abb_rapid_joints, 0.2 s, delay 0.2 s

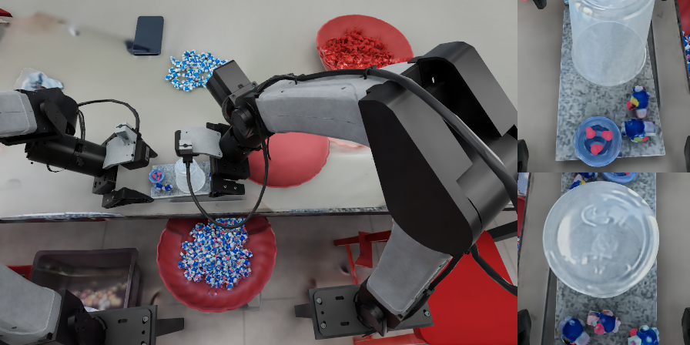R joints 33 108 64 -30 -26 -55, 278 29 40, -4 50 -86, 100 4 -2, 98. L joints 7 106 55 -46 44 101, 281 157 36, -1 -70 -72, -100 1 0, 98. Camera 12 -16 578, 43 -8 -90, -10 -99 4
T_ROB_R: MoveAbsJ [33.0,107.9,63.9,-30.4,-26.0,-55.3], vmax, fine, tool0;
T_ROB_R: g_MoveTo 98.2;
T_ROB_L: MoveAbsJ [7.0,106.5,55.0,-46.1,43.7,100.7], vmax, fine, tool0;
T_ROB_L: g_MoveTo 98.2;

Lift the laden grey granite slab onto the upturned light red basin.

T_ROB_R: MoveAbsJ [34.7,110.1,61.9,-25.1,-24.2,-52.2], vmax, fine, tool0;
T_ROB_L: MoveAbsJ [5.0,107.1,51.6,-39.0,44.2,96.3], vmax, fine, tool0;
